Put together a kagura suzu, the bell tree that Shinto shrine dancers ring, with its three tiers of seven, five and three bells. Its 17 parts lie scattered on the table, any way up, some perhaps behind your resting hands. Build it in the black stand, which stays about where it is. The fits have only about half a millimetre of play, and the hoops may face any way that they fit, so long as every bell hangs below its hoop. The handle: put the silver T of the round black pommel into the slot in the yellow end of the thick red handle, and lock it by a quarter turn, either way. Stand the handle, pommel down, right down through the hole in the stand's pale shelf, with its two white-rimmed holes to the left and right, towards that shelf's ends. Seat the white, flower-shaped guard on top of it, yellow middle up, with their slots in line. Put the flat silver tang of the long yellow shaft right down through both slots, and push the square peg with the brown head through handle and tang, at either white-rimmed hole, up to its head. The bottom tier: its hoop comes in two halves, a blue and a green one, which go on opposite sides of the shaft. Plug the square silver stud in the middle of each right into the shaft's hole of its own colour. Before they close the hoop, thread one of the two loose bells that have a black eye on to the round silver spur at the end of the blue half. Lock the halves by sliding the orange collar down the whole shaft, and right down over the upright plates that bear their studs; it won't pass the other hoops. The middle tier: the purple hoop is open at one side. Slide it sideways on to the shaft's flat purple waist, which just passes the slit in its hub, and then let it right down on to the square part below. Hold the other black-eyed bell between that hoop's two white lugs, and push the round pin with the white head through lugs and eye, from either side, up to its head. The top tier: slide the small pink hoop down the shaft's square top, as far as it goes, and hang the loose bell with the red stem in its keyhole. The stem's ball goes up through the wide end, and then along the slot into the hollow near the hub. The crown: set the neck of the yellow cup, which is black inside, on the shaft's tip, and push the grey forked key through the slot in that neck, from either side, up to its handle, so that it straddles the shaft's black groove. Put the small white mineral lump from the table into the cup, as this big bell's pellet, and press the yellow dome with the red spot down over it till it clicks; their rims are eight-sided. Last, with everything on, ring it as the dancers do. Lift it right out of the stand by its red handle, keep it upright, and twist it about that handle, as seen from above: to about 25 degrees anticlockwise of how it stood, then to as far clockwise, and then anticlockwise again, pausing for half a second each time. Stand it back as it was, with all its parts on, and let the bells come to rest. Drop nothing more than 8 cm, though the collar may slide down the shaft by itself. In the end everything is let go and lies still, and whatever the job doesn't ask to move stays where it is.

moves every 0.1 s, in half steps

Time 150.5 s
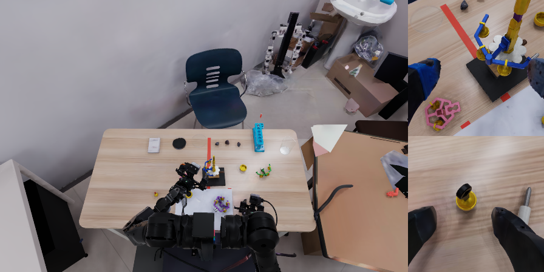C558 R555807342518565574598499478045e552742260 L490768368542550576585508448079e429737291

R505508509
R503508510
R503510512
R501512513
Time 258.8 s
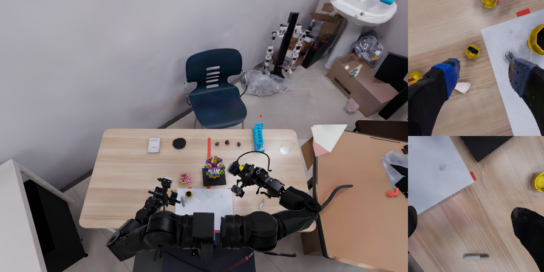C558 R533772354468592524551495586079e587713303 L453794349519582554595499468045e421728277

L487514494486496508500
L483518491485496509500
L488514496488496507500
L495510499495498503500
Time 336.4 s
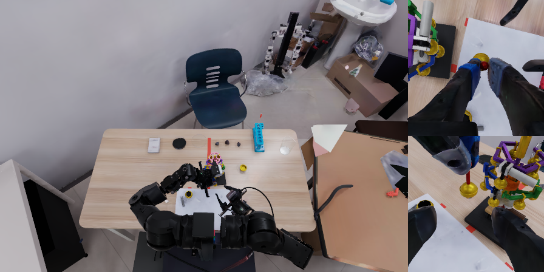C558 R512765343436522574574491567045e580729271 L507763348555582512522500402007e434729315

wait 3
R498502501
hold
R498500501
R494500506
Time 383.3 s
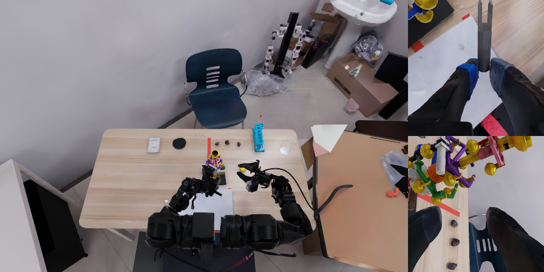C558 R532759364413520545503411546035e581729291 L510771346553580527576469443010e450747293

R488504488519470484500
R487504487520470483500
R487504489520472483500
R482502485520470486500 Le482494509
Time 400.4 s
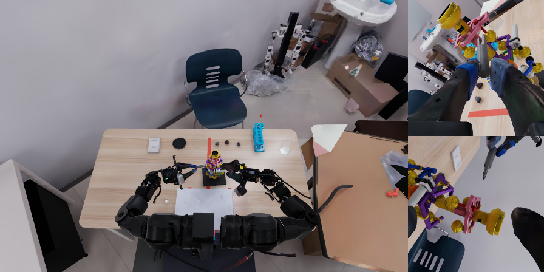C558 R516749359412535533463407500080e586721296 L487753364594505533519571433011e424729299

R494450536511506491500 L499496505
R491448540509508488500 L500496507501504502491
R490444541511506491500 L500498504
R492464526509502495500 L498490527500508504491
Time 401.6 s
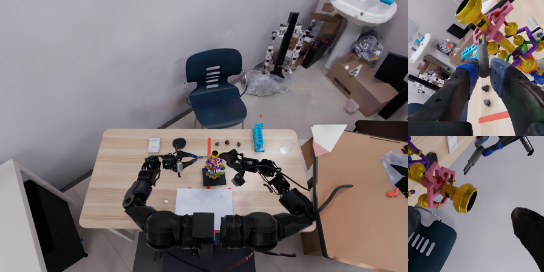C558 R515740367417539539456410496080e585720301 L488749375597511521506573432011e429727313

L513500502
L517498501
L515498502
L516496500
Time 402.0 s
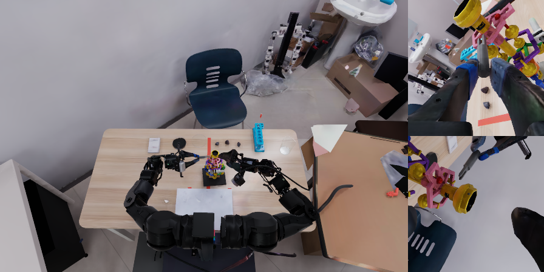C558 R515740367417539539456410496080e585720301 L490750375597511521506573432011e430727313

L514498501
L509498499
L504498500
hold
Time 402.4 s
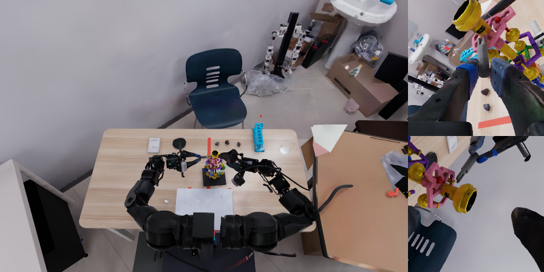C558 R515740367417539539456410496080e585720301 L492749375597511521506573432011e431728314

hold
L505498501502502499491
L511498503
L509498504
hold
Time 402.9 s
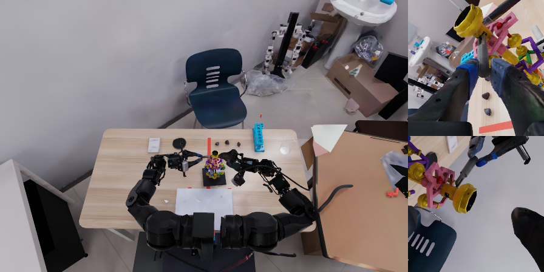C558 R515740367417539539456410496080e585720301 L494749375598510520506574432011e432728314

hold
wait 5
L502500499500502500491
L503500498
L506498499
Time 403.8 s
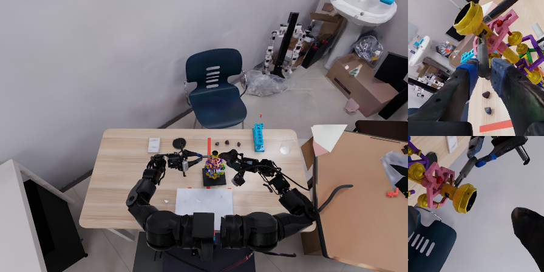C558 R515740367417539539456410496080e585720301 L493749375597511520505574433011e432728315

L511498498
L513500499
L512502500
L506500499
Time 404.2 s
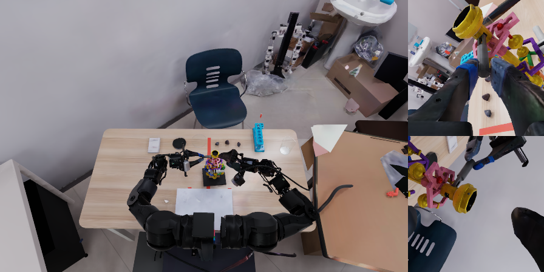C558 R515740367417539539456410496080e585720301 L495749375598510519506574433011e433728315

hold
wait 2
L506498499499502503491
L511498498
L512496500
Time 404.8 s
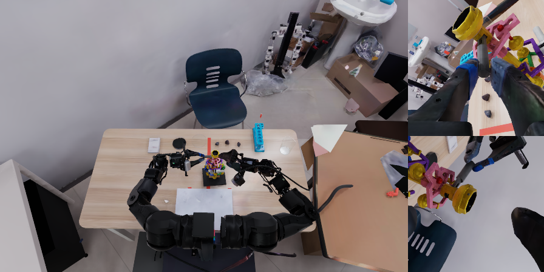C558 R515740367417539539456410496080e585720301 L496749376598511519505574433011e433728315

L512496500499500503491
L512496500
L509496499499500503491
L509498499500500504491
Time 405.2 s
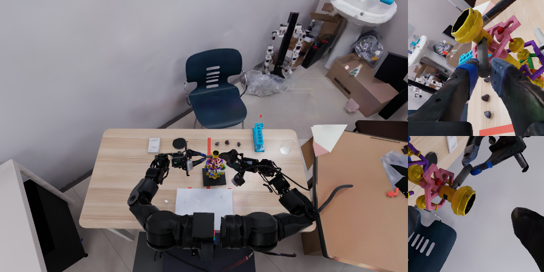C558 R515740367417539539456410496080e585720301 L498749376597514519503574433011e433728315

L510496501
L510498501e495490508
L512498500e497490507
L506498499
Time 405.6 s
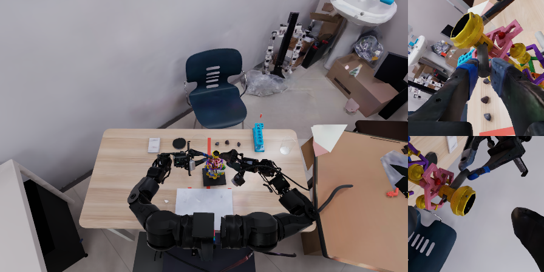C558 R515740367417539539456410496080e585720301 L500749376597515519502574433011e433727316

hold
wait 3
L503498501
L507500500499500503491
L510500501
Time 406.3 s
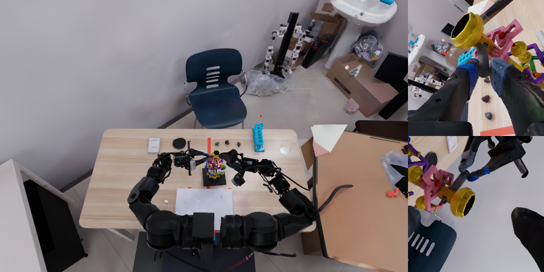C558 R515740367417539539456410496080e585720301 L501749376597516519501574433010e433727317

L509500499499502503491
L509502499
L511502498
L508500498498504501491
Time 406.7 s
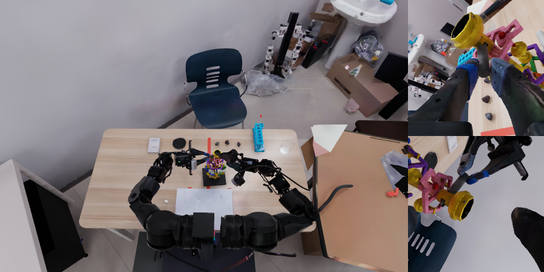C558 R515740367417539539456410496080e585720301 L502749376597517519500574433010e433727317

L505500497e498488508
L504500500e497490507
hold
hold
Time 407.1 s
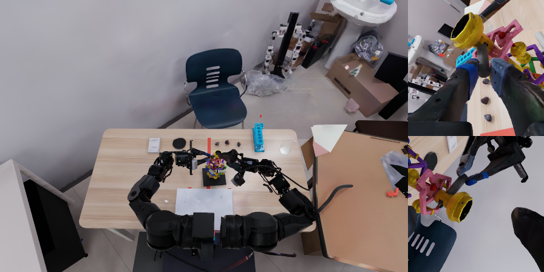C558 R515740367417539539456410496080e585720301 L502748376597518517499574433010e433725318

hold
hold
hold
L497502499
L494502501501500497491
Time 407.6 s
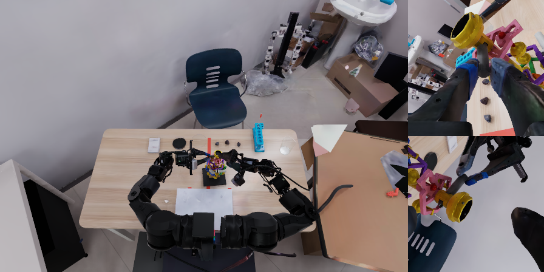C558 R515740367417539539456410496080e585720301 L502749376597517517499574433010e433726318

L491502501
L489504502500498496491
L491504501
L494500501
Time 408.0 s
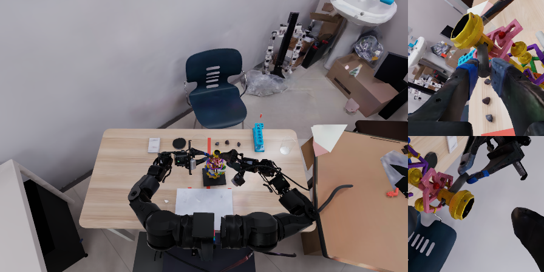C558 R515740367417539539456410496080e585720301 L501749376597515518500574433010e433726318

hold
hold
L500500500500500500514
hold
L498498501500500500519
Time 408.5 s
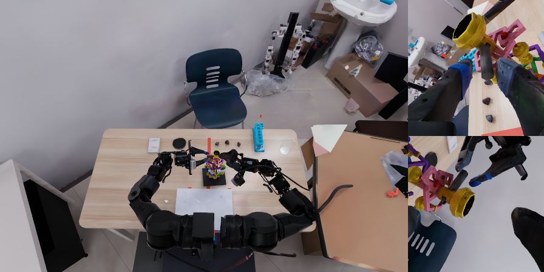C558 R515740367417539539456410496080e585720301 L501748376597515518501574433022e433726318

L498500501500500500509
L500502500501500502505
hold
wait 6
L473496498
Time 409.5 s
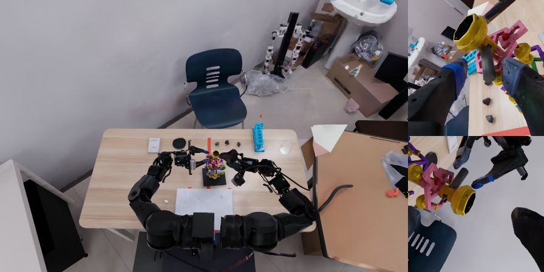C558 R515740367417539539456410496080e585720301 L501748376597515517501574433031e433725318

L448492491499500498500
L438508486497502511510
L448526480496508521510
L451538473493512527506
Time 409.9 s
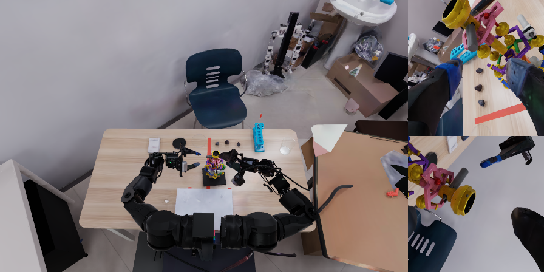C558 R515740367417539539456410496080e585720301 L490751373596524514492573432040e428722316

L447540474492510530500
L456532482496506524500
L460532480496508524500
L454540474494512529500
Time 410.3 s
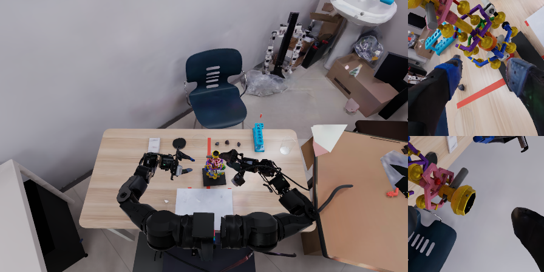C558 R515740367417539539456410496080e585720301 L481759368591541507474568431040e425719315

L463530480495508522500
L461530481493506523500
L455540476492510530500
L463530480496508524500
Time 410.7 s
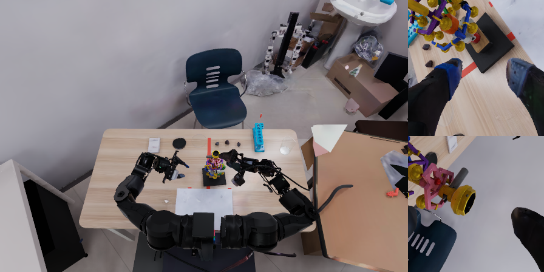C558 R515740367417539539456410496080e585720301 L473766364582557500459559431040e423716314

L464528482495508522500
L455538476493510527500
L466528483493506520500
L478516490496502512500
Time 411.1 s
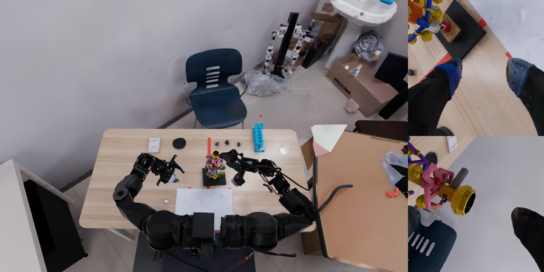C558 R515740367417539539456410496080e585720301 L467772360573568493447550432040e422715314

L481512492497502511500
L478516490497504514500
L478516490497504514500
L466528483495508522500
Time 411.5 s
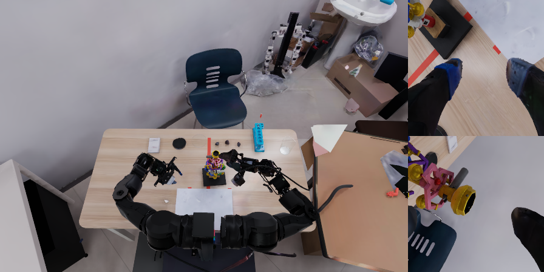C558 R515740367417539539456410496080e585720301 L463775358566575490440544433040e422714315

L451542473492510530500
L465528481495506519500e500508496
L465528484496506521500e500510493
L458538476493508527500
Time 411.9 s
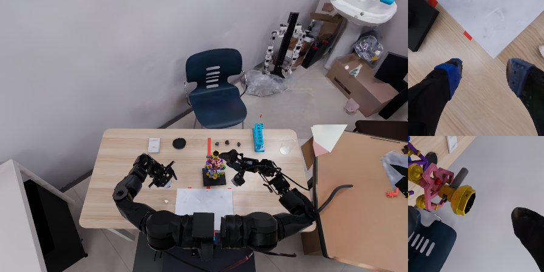C558 R515740367417539539456410496080e585720301 L454781355551585485429531436040e422715314

L465534477493506523500
L467536476493506523500
L459546474492510530500
L468536477495508522500
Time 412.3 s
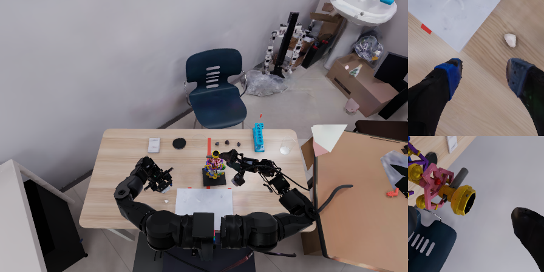C558 R515740367417539539456410496080e585720301 L447788350534591478422515440040e423715315

L473532479494504517500e506518494
L472532480494504517500e506520494
L479532477493504516500
L483524483496504512500
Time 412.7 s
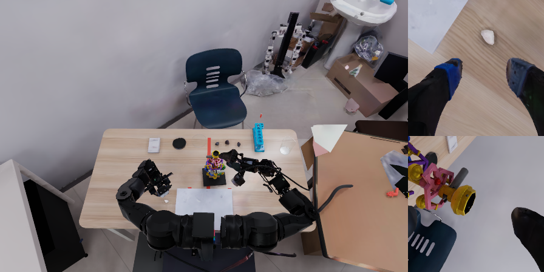C558 R515740367417539539456410496080e585720301 L442794347523594475418505443040e424718314

L488514488495502508500
L492512491
L498512497
L500516496
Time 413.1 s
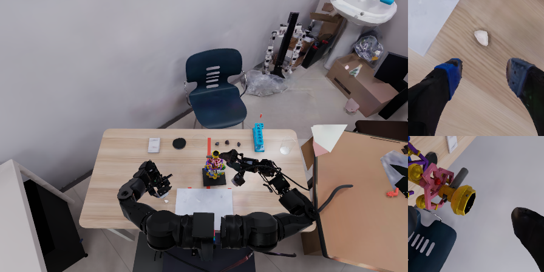C558 R515740367417539539456410496080e585720301 L441796346521594473418502443040e424719315

L501518495
L501518495
L500518496
L500518496
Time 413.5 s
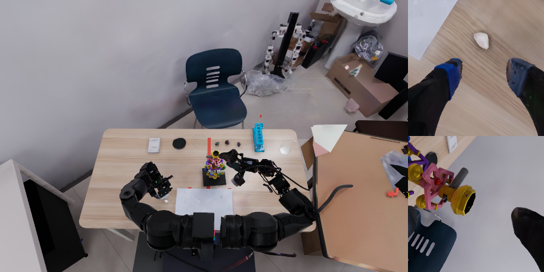C558 R515740367417539539456410496080e585720301 L441799346520594473418501443040e426720315

L500516496
L501510497
L501506497
hold
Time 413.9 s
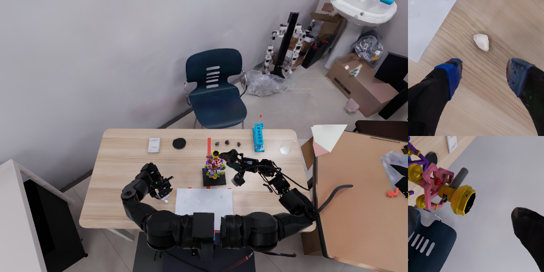C558 R515740367417539539456410496080e585720301 L441801345520594473418501443040e426721315

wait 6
L497498499500494500500
L495496499499488498500
L496494498498486497500
L495494499498486497500
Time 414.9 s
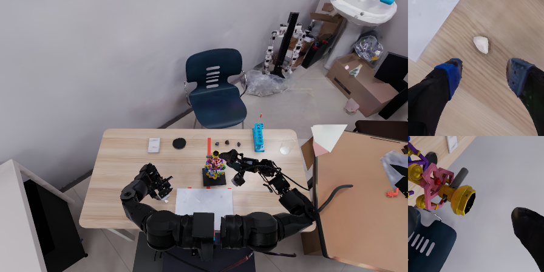C558 R515740367417539539456410496080e585720301 L441801345523594473421502439040e426721314

L495492499497480495500
L493492497495474496500
L489490497494468494500
L492488498493464492500
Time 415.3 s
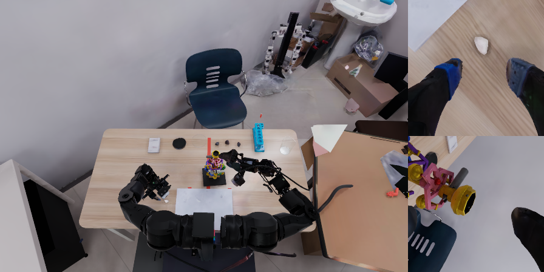C558 R515740367417539539456410496080e585720301 L441799344531592476434503425040e424721312

L487488498494462494500
L488490500496464493500
L490490499496464493500
L492490498494464494500
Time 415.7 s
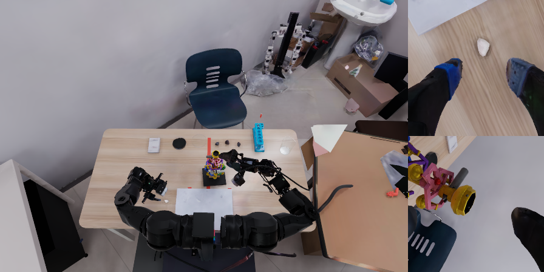C558 R515740367417539539456410496080e585720301 L440798344544588482457503410040e422720310

L485494495495474499500
L489494502497482499500
L494496501499488498500
L494496501
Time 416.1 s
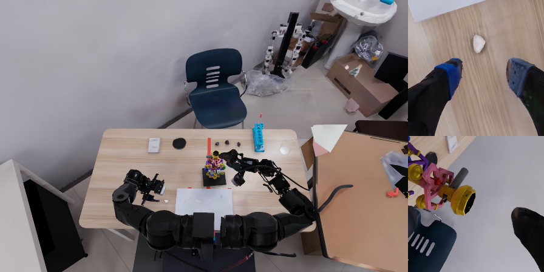C558 R515740367417539539456410496080e585720301 L438797343546587486468501405040e420717310

L497496502500496500500
hold
L502502503
L505506504
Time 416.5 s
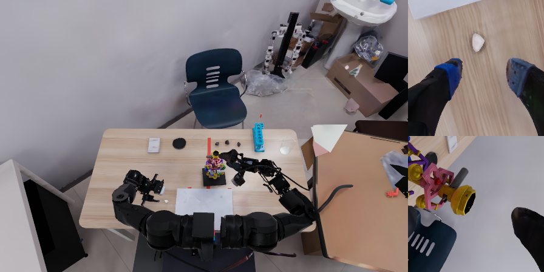C558 R515740367417539539456410496080e585720301 L438797343546588486469501405040e420717310

L505512501
L507514500
L504516500e510526494
L503516498e512528493
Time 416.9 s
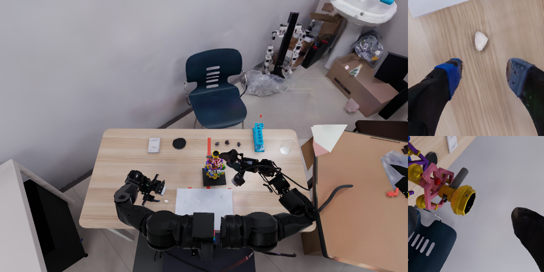C558 R515740367417539539456410496080e585720301 L439800343545588487469502405040e422719310

L508514498500496496500
L507512496
L502506496
hold
